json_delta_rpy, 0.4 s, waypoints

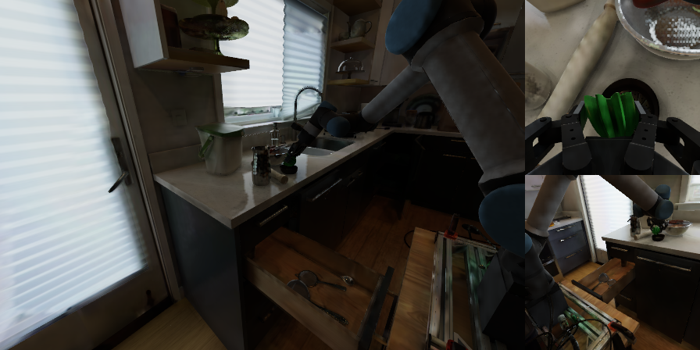R 760 -193 75, 47 29 -83, 19 -96 -23, 50. Camera 231 582 351, 63 -69 -36, -74 -67 -2

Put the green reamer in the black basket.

{"arm": {"position": {"x": 14.4, "y": -11.3, "z": -4.9}, "rotation": {"roll": 1.1, "pitch": 0.3, "yaw": -2.5}, "grip": 0.36}}
